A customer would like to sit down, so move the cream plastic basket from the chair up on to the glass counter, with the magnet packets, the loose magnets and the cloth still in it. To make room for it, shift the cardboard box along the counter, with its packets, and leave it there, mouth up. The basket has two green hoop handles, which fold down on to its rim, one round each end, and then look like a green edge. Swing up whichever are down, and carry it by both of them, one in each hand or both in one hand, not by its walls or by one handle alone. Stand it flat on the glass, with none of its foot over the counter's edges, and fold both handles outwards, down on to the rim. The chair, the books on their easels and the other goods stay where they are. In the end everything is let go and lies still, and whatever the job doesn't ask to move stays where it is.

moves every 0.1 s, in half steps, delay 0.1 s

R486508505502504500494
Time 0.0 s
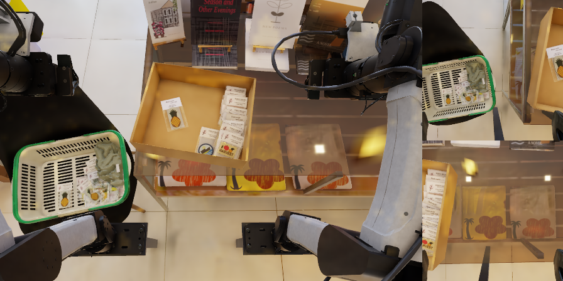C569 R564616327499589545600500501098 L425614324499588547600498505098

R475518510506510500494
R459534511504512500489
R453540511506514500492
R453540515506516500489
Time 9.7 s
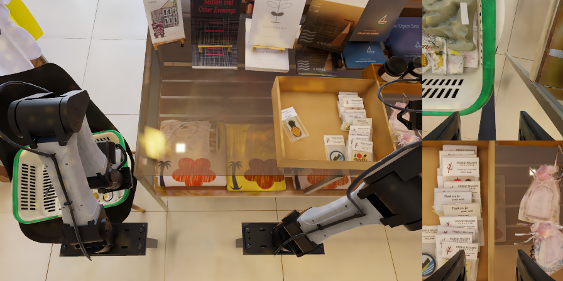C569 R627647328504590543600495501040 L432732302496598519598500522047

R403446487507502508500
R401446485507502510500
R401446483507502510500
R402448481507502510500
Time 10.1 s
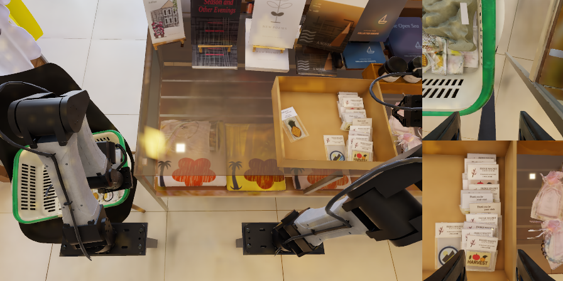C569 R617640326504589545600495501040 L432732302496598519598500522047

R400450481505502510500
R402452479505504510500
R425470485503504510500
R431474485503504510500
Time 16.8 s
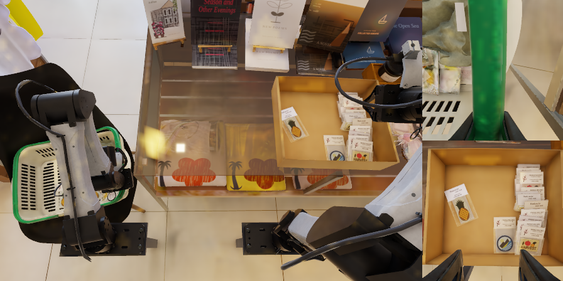C569 R590622321500587549600500501044 L427745306497598522597498523020

L455426487498508504509
L453430481496508504500
L450438476494510502514
L450446468492510501508
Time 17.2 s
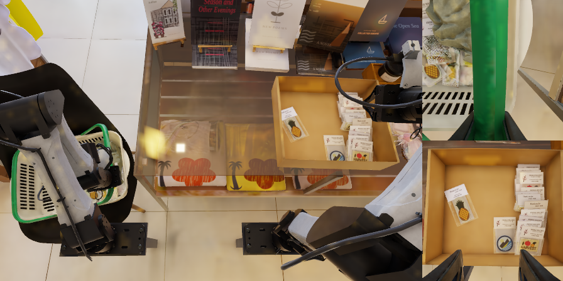C569 R590622321500587549600500501044 L420735306495597523597499523023

L451462459490510499500
L459476453486510495500
L460488451485510491500
L459492457487512489500
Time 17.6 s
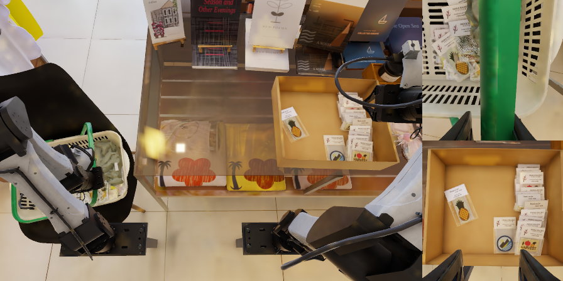C569 R590622321500587549600500501044 L409730301492597521597503524029

L446494474495512490500
L441496484499512492500
L441498486499510492500
L445502486499510490500
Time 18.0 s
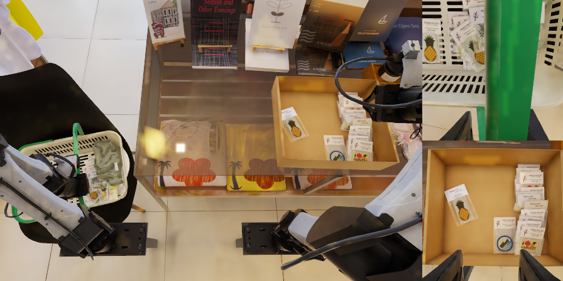C569 R590622321500587549600500501044 L397730296493598518597503525029

L445508488499510490500
L445512488499508490500
L469470492501508492500
L492426499501508492500
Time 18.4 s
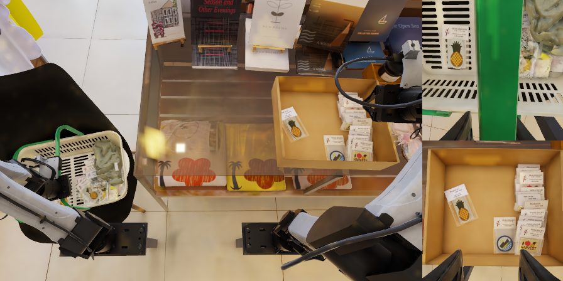C569 R590622321500587549600500501044 L384731295490598519597505525029

L514396497499508488500
L516382493499506486500
L507422481497506480500
L494460472494504476500
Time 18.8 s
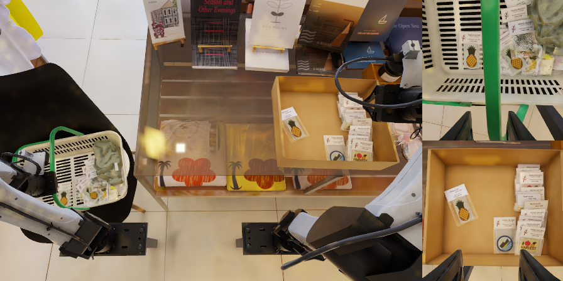C569 R590622321500587549600500501044 L380718295489597520597506522029

L470484472494504478500
L460492479497504480500
L457502481499506480500
L455504483501506482500
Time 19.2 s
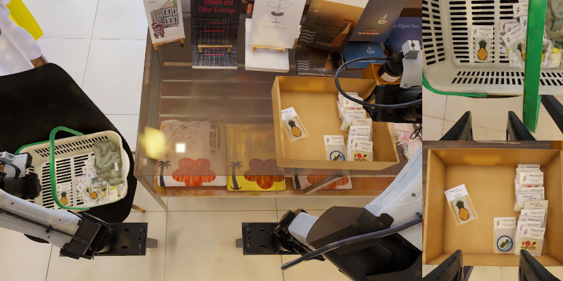C569 R590622321500587549600500501044 L370715291492598518597503523029

L455510483501506484500
L455516483503506486500
L457526485503506486505
L459532485503504486505
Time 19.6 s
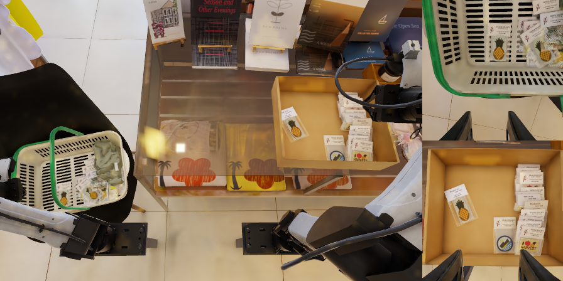C569 R590622321500587549600500501044 L358718288494598517597502523029

L461538487503504486506
L463542489503504488500
L463544489505504488505
L461544489505504490500
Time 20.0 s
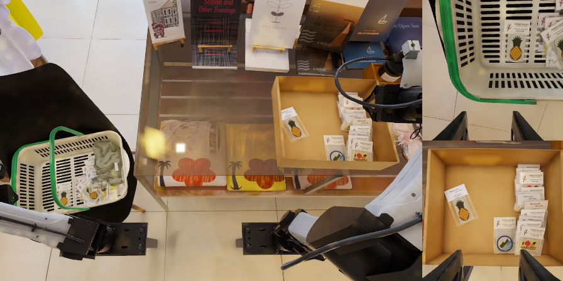C569 R590622321500587549600500501044 L347726285495598517597501522036

L461538491505502492506
L465530492505502492500
L474522496505502492500
L490510499505502492500
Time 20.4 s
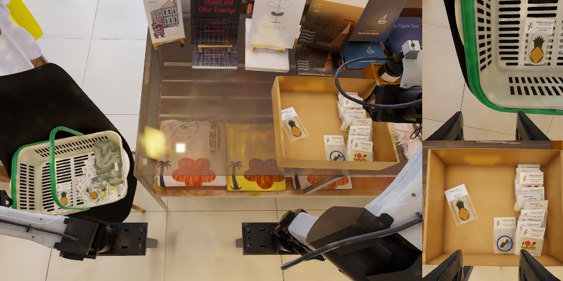C569 R590622321500587549600500501044 L338733283494598517597503522042

L498508500505502490500
L502510500505502490500
L498512500505502490500
L502510500505502490500
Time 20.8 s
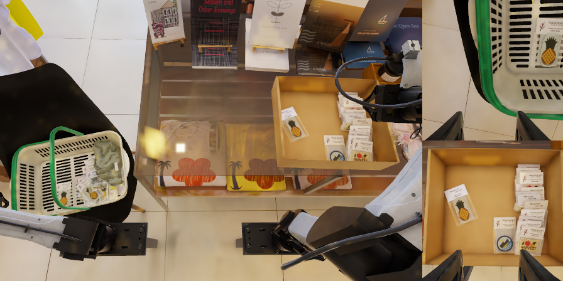C569 R590622321500587549600500501044 L334736282492598517598504522042

L502508500505502490500
L502506502505502490500
L502506502505500488500
L506506502505500488500
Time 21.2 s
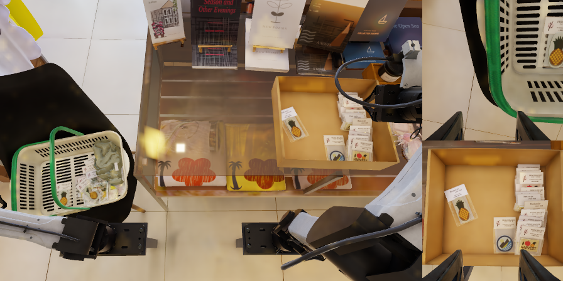C569 R590622321500587549600500501044 L331738282492598517598505521042

L512504501505500488500
L518502503505500488500
L520500503505500488500
L518498505505502488500
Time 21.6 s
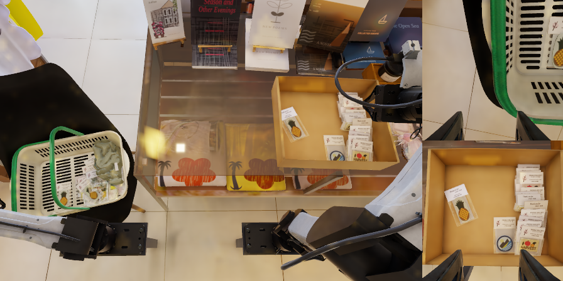C569 R590622321500587549600500501044 L330739281492598517598505522042

L518498505505502488500
L518498505505500488500
L516498503503500490500
L514500501503500492500
L510500501
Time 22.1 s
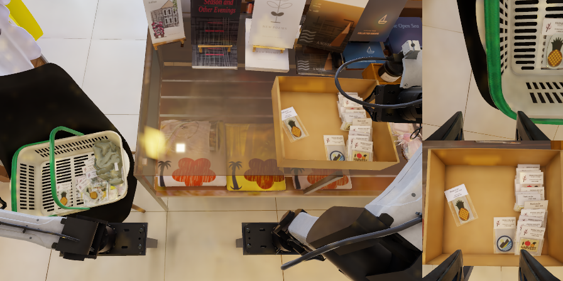C569 R590622321500587549600500501044 L331738282495598519598501521042

L506500500
hold
hold
hold
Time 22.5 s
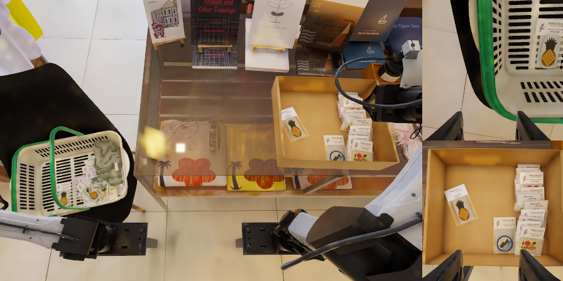C569 R590622321500587549600500501044 L332738282497598520598498521042

hold
L502528504498500500500
L506556506498498498500
L507578510
L503586514498498500500
L485572515500498506500
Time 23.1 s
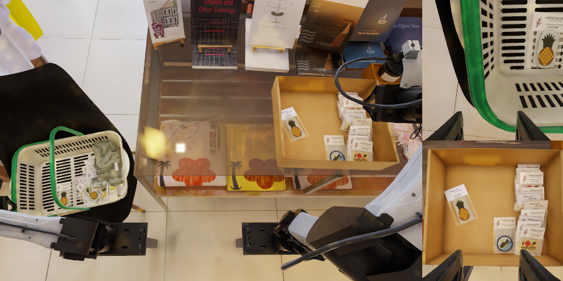C569 R590622321500587549600500501044 L336747281502598519597494521043

L471558518501498512500
L465542519501498514500
L469532516501498512500
L475530516501498510500
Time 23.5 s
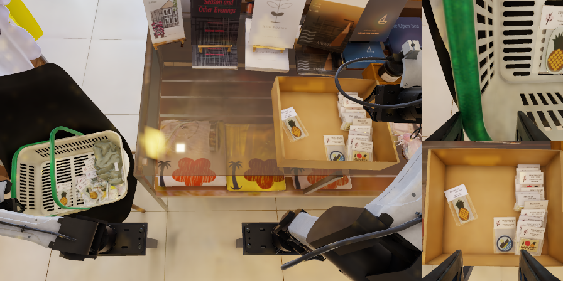C569 R590622321500587549600500501044 L335757281502598519598494521043

L483532513501498508500
L481528515501498508495
L475522516501498510495
L475512516501498510495
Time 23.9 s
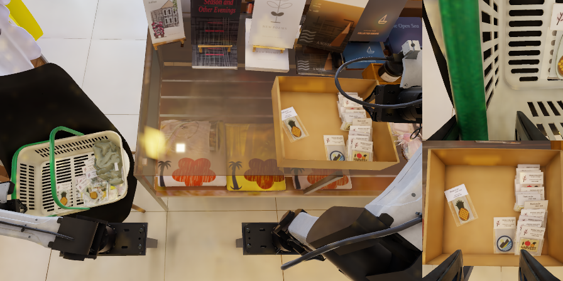C569 R590622321500587549600500501044 L334763282501598519598494521039

L477504516501498510495
L481500513501498510495
L483500513501498508495
L485500513501498508495
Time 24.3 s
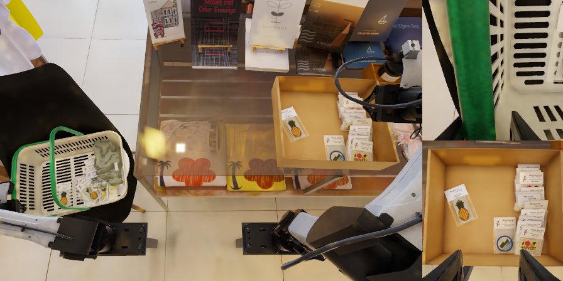C569 R590622321500587549600500501044 L333763282500598519598496521033

L487500513501498508495
L489500511500498506495
L492502507500498504495
L498502500498498502495
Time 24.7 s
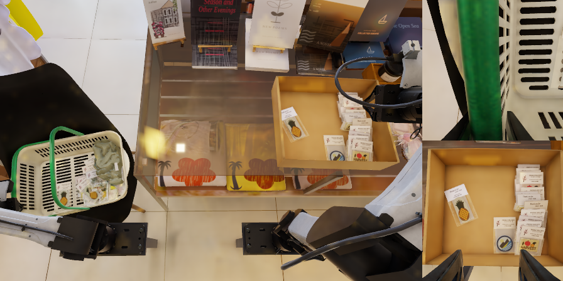C569 R590622321500587549600500501044 L332763284497598520598498521026

L500502498498498500495
L500502498498500500495
L502502496498500500495
L500502496498500500495
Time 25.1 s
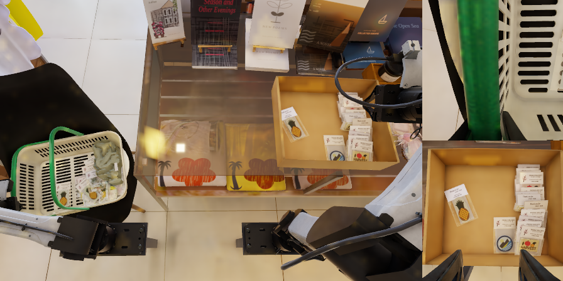C569 R590622321500587549600500501044 L332763284497598520597498522020

L500502496498500500495
L502502496498500500495
L496492496498500502509
L492482497
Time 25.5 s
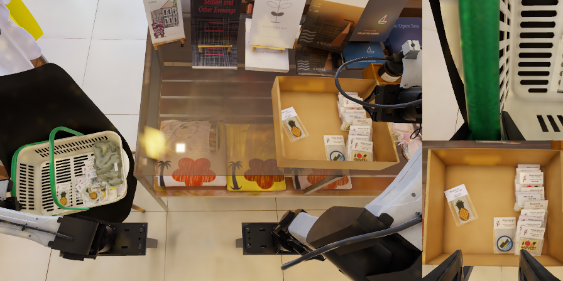C569 R590622321500587549600500501044 L332763284497598520597498523019

L494472496
L492462497498502502500
L492450497
L494438496498502504500
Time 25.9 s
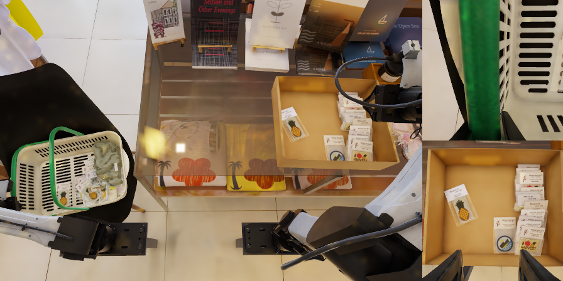C569 R590622321500587549600500501044 L332763284496598520597499523019

L494426498
L494416500
L494412504
L496412504
